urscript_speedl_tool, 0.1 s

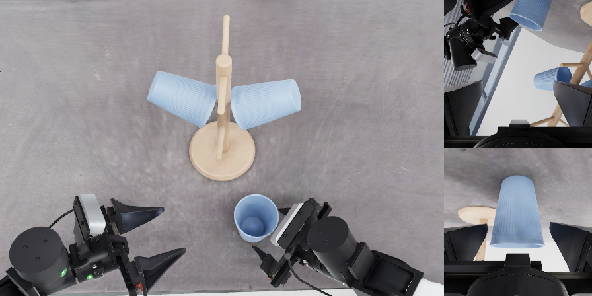R 92 760 178, -59 66 47, -62 0 -79, 86. L -86 640 148, 89 20 40, -45 40 80, 87. Camera 850, 0 91 41, 100 0 0

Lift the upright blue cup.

speedl(in_tool([0.000, 0.001, 0.104, 0.00, 0.00, 0.00]), a=5) # right
rq_move(0) # right
speedl(in_tool([0.000, 0.000, 0.000, 0.00, 0.00, 0.00]), a=5) # left
rq_move(1) # left
